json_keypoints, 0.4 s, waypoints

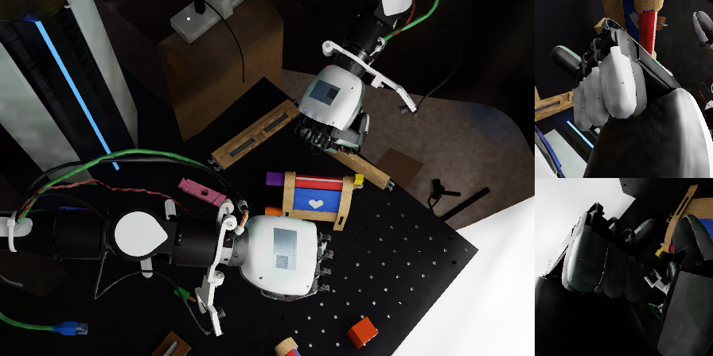R 520 -16 148, -15 61 -78, -88 -44 -17, 15, tips 38 92 69, 39 52 73, 23 75 4, 40 72 -8, 55 70 -19. L 435 208 74, 3 2 -100, 2 -100 -2, 22, tips 18 -97 81, 18 -47 81, 14 -73 18, 31 -73 7, 48 -74 -3. Camera 647 -201 913, -28 30 -91, 73 68 0
{"right": {"points": [538.3, -89.2, 241.4, 536.0, -8.4, 150.9, 504.8, -24.0, 144.8], "thumb": [38.2, 92.5, 68.8], "index": [39.3, 51.7, 72.5], "middle": [23.2, 74.6, 4.3], "ring": [40.0, 72.2, -7.7], "little": [55.1, 70.5, -19.5]}, "left": {"points": [431.7, 206.1, 193.7, 435.8, 187.0, 73.5, 434.8, 229.3, 74.2], "thumb": [17.7, -96.6, 80.5], "index": [17.7, -47.4, 81.5], "middle": [14.2, -73.1, 17.6], "ring": [30.8, -73.5, 7.4], "little": [47.7, -73.6, -3.0]}}

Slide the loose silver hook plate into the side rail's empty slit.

{"right": {"points": [507.2, -116.0, 243.5, 526.3, -60.6, 136.7, 487.9, -76.0, 130.0], "thumb": [38.2, 91.9, 68.6], "index": [39.2, 52.1, 72.4], "middle": [23.3, 74.6, 4.4]}, "left": {"points": [419.2, 208.0, 167.2, 422.0, 189.1, 47.0, 418.3, 229.2, 47.4], "thumb": [17.7, -96.2, 80.5], "index": [17.7, -47.9, 81.3], "middle": [14.2, -73.1, 17.7]}}
